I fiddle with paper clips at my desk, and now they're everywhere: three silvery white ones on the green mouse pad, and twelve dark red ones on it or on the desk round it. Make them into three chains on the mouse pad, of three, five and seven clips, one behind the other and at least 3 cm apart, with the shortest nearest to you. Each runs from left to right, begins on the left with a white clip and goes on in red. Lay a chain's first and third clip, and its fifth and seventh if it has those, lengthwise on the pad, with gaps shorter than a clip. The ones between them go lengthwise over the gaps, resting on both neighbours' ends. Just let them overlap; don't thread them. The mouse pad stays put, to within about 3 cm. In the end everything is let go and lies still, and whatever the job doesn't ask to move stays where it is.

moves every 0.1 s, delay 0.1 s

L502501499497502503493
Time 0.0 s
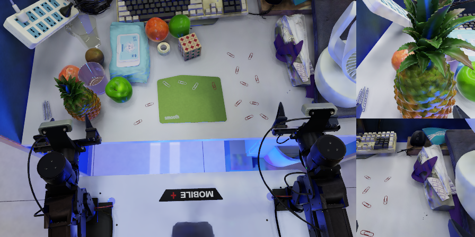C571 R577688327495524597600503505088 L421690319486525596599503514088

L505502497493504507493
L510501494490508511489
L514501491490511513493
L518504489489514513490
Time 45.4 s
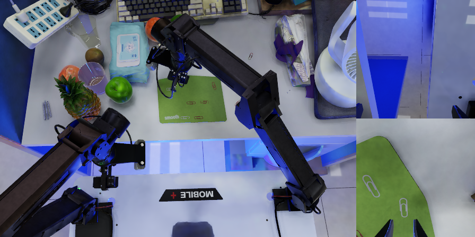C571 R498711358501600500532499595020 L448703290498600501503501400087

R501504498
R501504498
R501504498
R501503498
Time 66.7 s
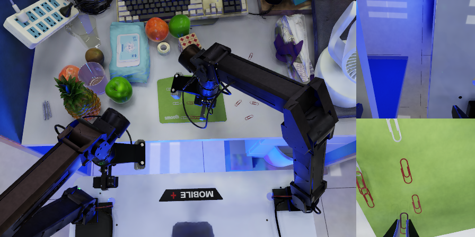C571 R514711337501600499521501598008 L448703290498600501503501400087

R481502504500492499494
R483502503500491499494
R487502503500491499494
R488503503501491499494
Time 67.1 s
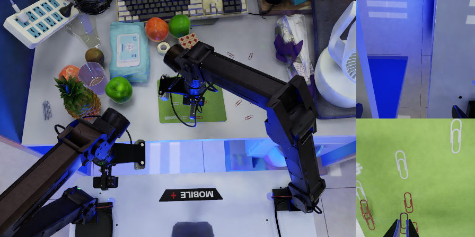C571 R506712338501600499510501599008 L448703290498600501503501400087

R492503502501492499494
R493502502501494499494
R494501503501496499494
R495502502
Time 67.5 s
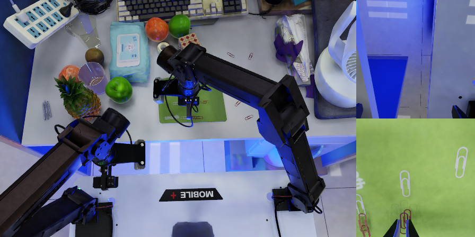C571 R503714339502600499502501600008 L448703290498600501503501400087

R496502501
R496502502
R496502502
R496503502
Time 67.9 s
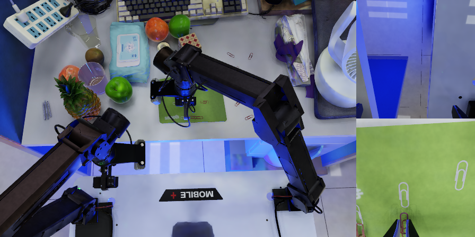C571 R501715339502600499500501600008 L448703290498600501503501400087

R497501501
R499499501
R500498502
R500498502
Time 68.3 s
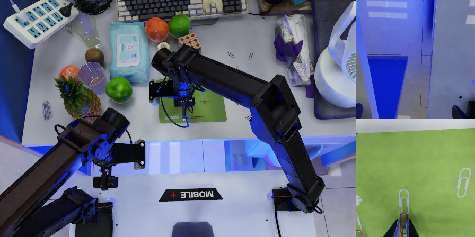C571 R500716339502600499499501600008 L448703290498600501503501400087

R500498502
R500498502
R500498501
hold
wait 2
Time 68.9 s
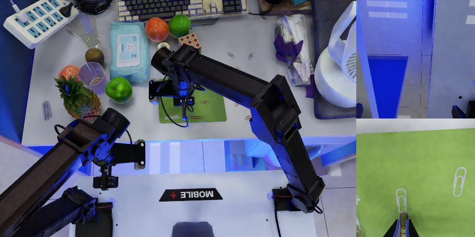C571 R500716340502600500500500600008 L448703290498600501503501400087

hold
R500500500500500500514
R500499500500500500514
R501495500500500500511
R501491500
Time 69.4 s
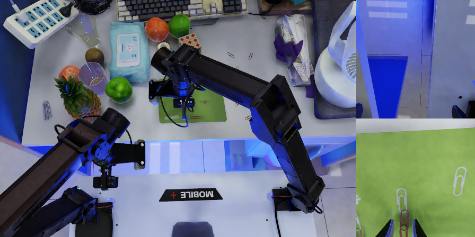C571 R500716339503600499500501600020 L448703290498600501503501400087

R507487498500499501500
R513484497500497501500
R522487495500494501500
R528492493500492501500
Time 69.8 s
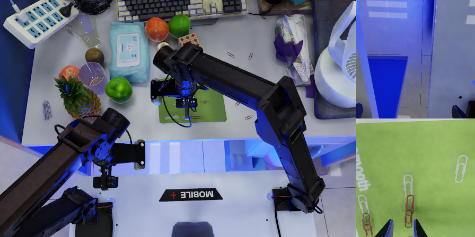C571 R503712338503600499498501600020 L448703290498600501503501400087

R532496492500491501500
R531497493501491502500
R531498493501491502500
R532498493500491502500
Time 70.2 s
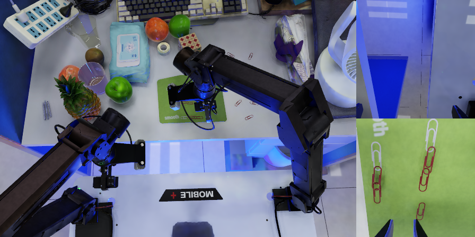C571 R516710335503600499489502599020 L448703290498600501503501400087

R532498492500491502500
R532499492500491502500
R531500492501490501500
R531500492501490501500
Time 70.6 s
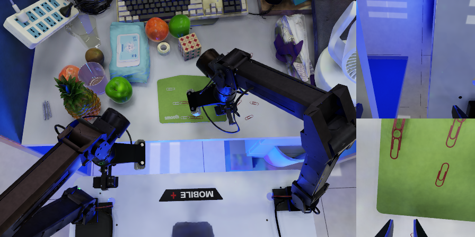C571 R529710332503600499480502598020 L448703290498600501503501400087

R528500493501490501500
R525501495500491501500
R520502496500491501500
R517502496500491501500
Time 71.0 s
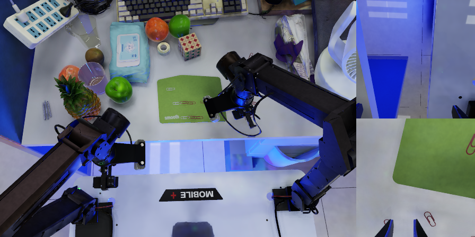C571 R540710329503600499470502595020 L448703290498600501503501400087

R514502496500490502500
R512502496500490502500
R509502497500492501500
R507502497500493501500
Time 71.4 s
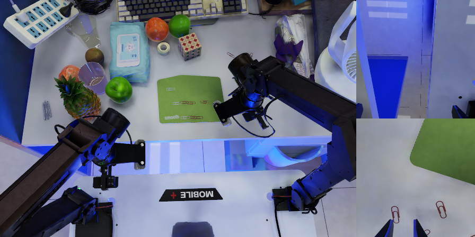C571 R546711328503600499460502592020 L448703290498600501503501400087

R506503498500496501500
R506503498
R505503498
R505503498
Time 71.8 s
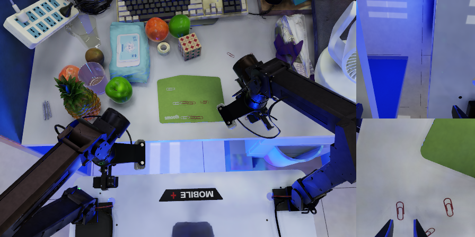C571 R548712327503600499457502590020 L448703290498600501503501400087

R505503498
R505503498
R502502499
hold
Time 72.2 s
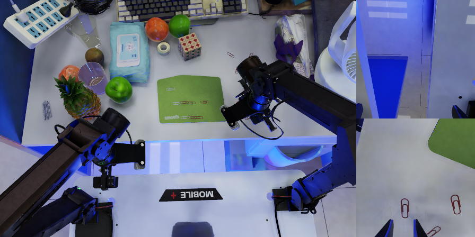C571 R550713327503600499457502590020 L448703290498600501503501400087

hold
hold
hold
R499507500500498501500
R499513500
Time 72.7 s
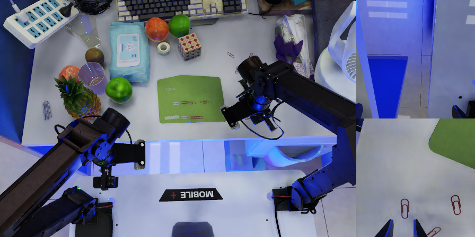C571 R550713327502600499456502590020 L448703290498600501503501400087

R500515500
R500513500
R499509501
R499506501
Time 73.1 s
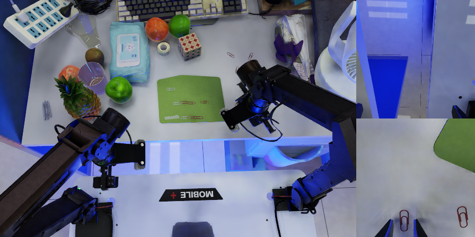C571 R550717327502600499455501589020 L448703290498600501503501400087

R499504500500499500495
R499504500500499500495
R500503500500499500482
R501503499499500500485
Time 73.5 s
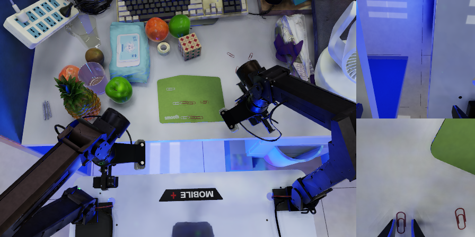C571 R550718327501600500455500589012 L448703290498600501503501400087

R501504498499500500494
R501503498499500500494
R501503498499500500494
R500499498
R500494498
R497487499499501500494
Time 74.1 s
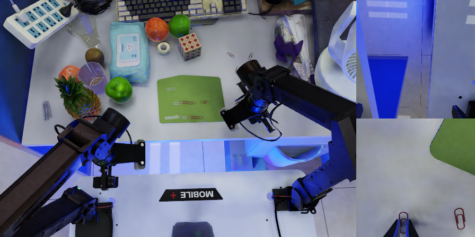C571 R550718327501600500454500589007 L448703290498600501503501400087

R494480501499503500494
R485478506500505500494
R478481506500507500494
R471489508500508500494
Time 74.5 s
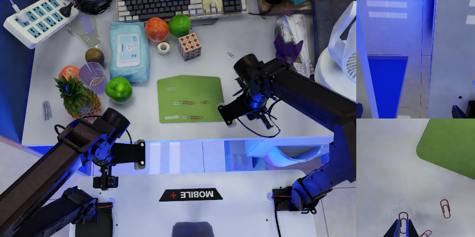C571 R546712329501600500457500590007 L448703290498600501503501400087

R469494509499508499494
R467497510500508499494
R468498511500509500494
R469499511500509500494
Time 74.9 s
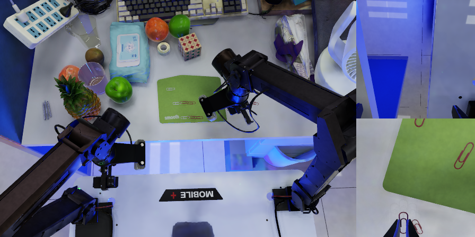C571 R534710332501600499464501593007 L448703290498600501503501400087

R469499511500509499494
R472499509500508499494
R476500508500508499494
R482500507500508499494
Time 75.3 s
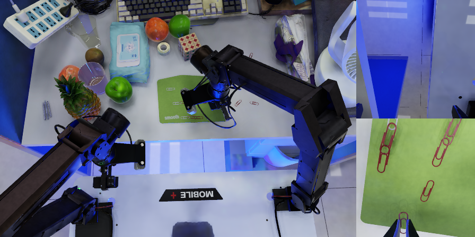C571 R522711336501600499473501596007 L448703290498600501503501400087

R484501506501508500494
R487501505501508500494
R488501505501508500494
R491501505501507499494
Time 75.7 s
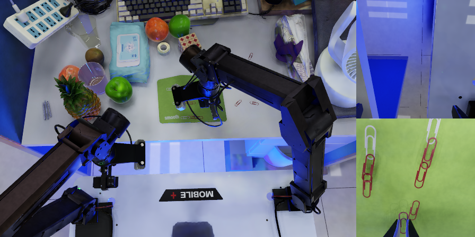C571 R516713338501600499481501598007 L448703290498600501503501400087

R492501504500506499494
R494501503500504499494
R495501503
R495501502
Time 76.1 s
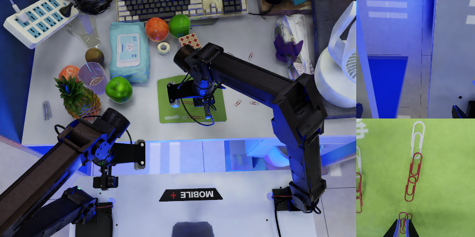C571 R513715339502600498487502599008 L448703290498600501503501400087

R495501503
R495501503
R495501503
R496499502
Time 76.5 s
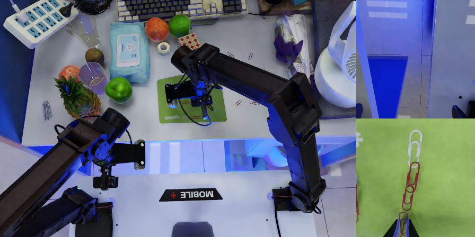C571 R511716339502600498487503599008 L448703290498600501503501400087

R497497502
R498497503
R499497503
R499497502
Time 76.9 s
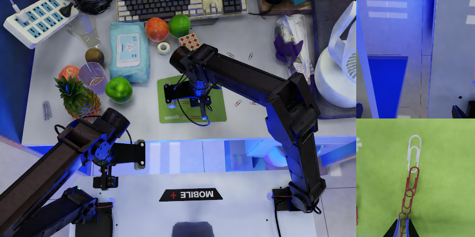C571 R511716339502600498487502599008 L448703290498600501503501400087

R499497502
R500497502
R500498501
hold
hold
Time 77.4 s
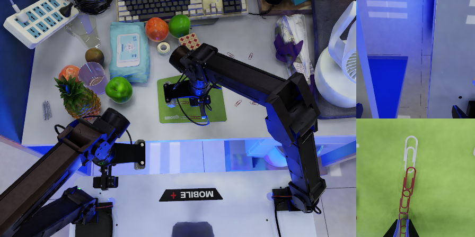C571 R511716340502600499487502599008 L448703290498600501503501400087

hold
R500499500501500500514
R500498500501500500514
R500494500500500501511
R501491500
R507487500500496500500
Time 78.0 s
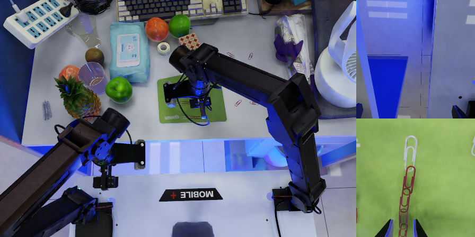C571 R511715340502600499487501599020 L448703290498600501503501400087

R513486499500492500500
R523490499500487500500
R531495499499484500500
R534498499499483500500
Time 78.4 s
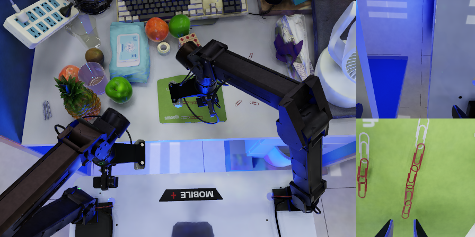C571 R516711339502600500478501598020 L448703290498600501503501400087

R533499500500482501500
R529501499500482501500
R525502500500482501500
R520502500500481501500
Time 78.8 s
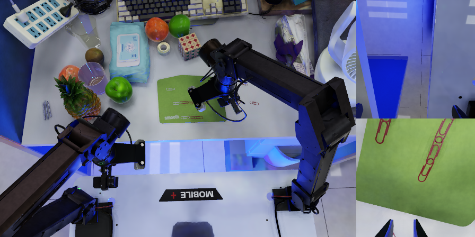C571 R529710339503600499459502591020 L448703290498600501503501400087

R517502500500481501500
R514502500500482501500
R513503499500482501500
R510503499500484501500
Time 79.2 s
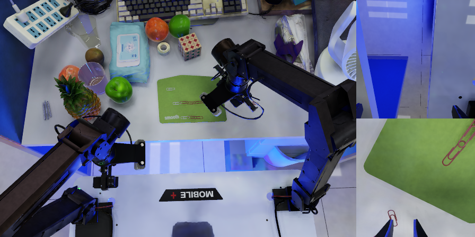C571 R536711339503600500441502581020 L448703290498600501503501400087

R508503500499486501500
R506503500499491501500
R506503499500496501500
R505503499
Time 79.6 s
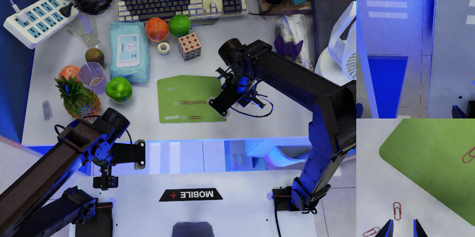C571 R540711339502600500430502572020 L448703290498600501503501400087

R505503500
R506503500
R506504499
R503503499
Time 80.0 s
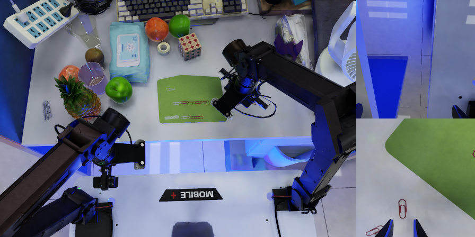C571 R542712339502600500430501572020 L448703290498600501503501400087

hold
hold
hold
R500507500499498501500
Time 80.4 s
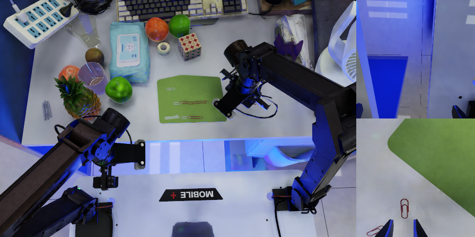C571 R542713339502600500430501571020 L448703290498600501503501400087

R500514500
R500516500
R500514500
R499509500
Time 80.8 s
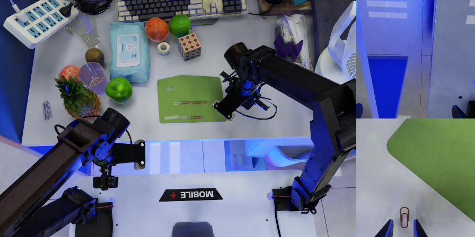C571 R543716339501600500429501570020 L448703290498600501503501400087

R500507500
R500506500499499500495
R500504499499499500495
R500504499499500499482
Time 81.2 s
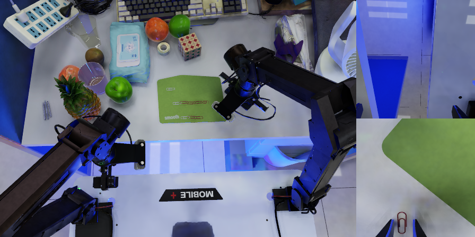C571 R542718339500600500428500570018 L448703290498600501503501400087

R501504498499500499484
R501504498499500499494
R501504499499500499494
R501503499499500499494
R501498499
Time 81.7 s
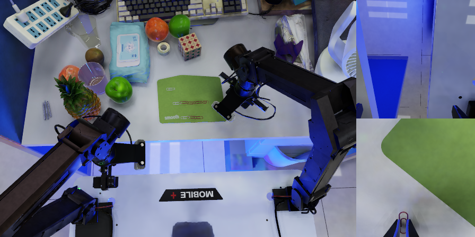C571 R542718339500600500428500570007 L448703290498600501503501400087

R501493499
R497486500500504499494
R493479502500507500494
R484478506501512500494
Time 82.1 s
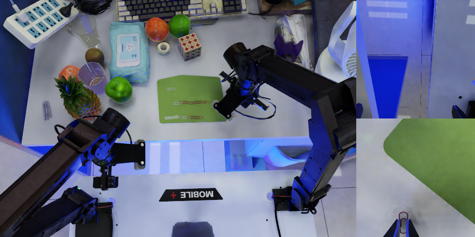C571 R542716339501600499430502571008 L448703290498600501503501400087

R476480507500514500494
R469488509500515500494
R468494509499516499494
R466497509500517499494
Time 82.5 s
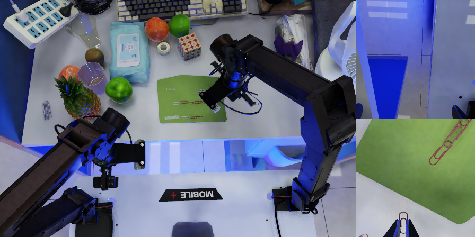C571 R532710343501600500442501581008 L448703290498600501503501400087

R466497509500517500494
R466497510500517500494
R466497511500517500494
R469499509500516500494
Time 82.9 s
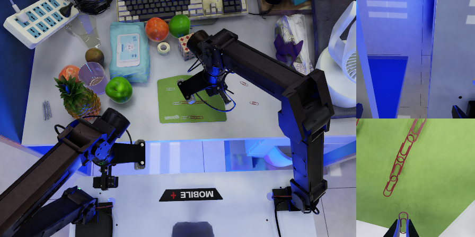C571 R518711347501600499458501591008 L448703290498600501503501400087

R473499507500516500494
R478500506500516500494
R481500505500516500494
R485500504500516500494
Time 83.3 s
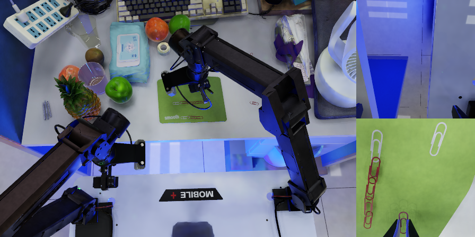C571 R508712350501600499476501597008 L448703290498600501503501400087

R487500504500516500494
R490501503500514500494
R491501502501512500494
R492500502501508500494
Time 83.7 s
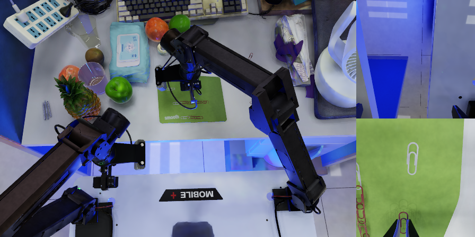C571 R504714351502600498493502600008 L448703290498600501503501400087

R493499503501504500494
R494500503
R495500502
R495500502
